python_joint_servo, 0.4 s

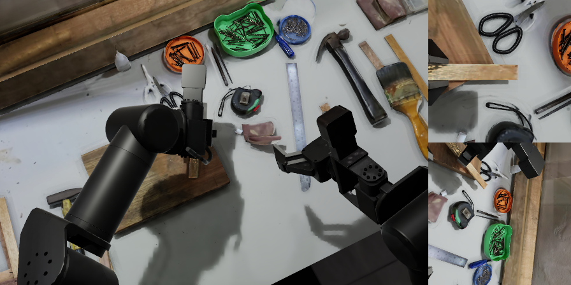R joints 22 -10 -10 -160 -18 80 -2, 355 -237 194, 79 8 -60, 12 -99 3, 107. L joints -64 2 -75 -56 104 60 49, 474 -76 51, 21 -12 -97, -49 -87 0, 20. Camera 204 15 968, 25 -13 -96, -45 -89 0
right.servo_j([0.388, -0.169, -0.168, -2.794, -0.322, 1.397, -0.040])
right.gripper.move(0.107)
left.servo_j([-1.114, 0.036, -1.309, -0.981, 1.821, 1.048, 0.859])
left.gripper.move(0.020)

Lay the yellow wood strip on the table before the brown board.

left.servo_j([-1.076, 0.160, -1.279, -1.235, 1.914, 1.109, 0.989])
left.gripper.move(0.002)
